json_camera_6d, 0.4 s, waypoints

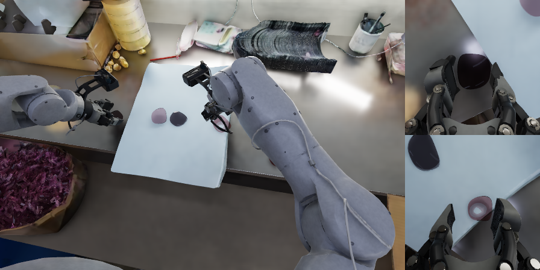R 35 -67 753, -17 17 97, 81 -53 24, 58. L -282 -60 794, 35 7 93, 73 60 -32, 47. Camera 697, -7 -47 -88
{"right": {"position": [0.035, -0.067, 0.753], "rotation": [-0.557, -0.829, 0.048, 0.812, -0.531, 0.242], "gripper": 0.058}, "left": {"position": [-0.282, -0.060, 0.794], "rotation": [0.581, -0.798, -0.160, 0.734, 0.598, -0.322], "gripper": 0.047}}

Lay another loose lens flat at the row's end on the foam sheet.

{"right": {"position": [0.052, -0.061, 0.753], "rotation": [-0.497, -0.866, 0.063, 0.855, -0.475, 0.208], "gripper": 0.063}, "left": {"position": [-0.219, -0.076, 0.805], "rotation": [0.811, -0.473, -0.344, 0.320, 0.852, -0.415], "gripper": 0.033}}
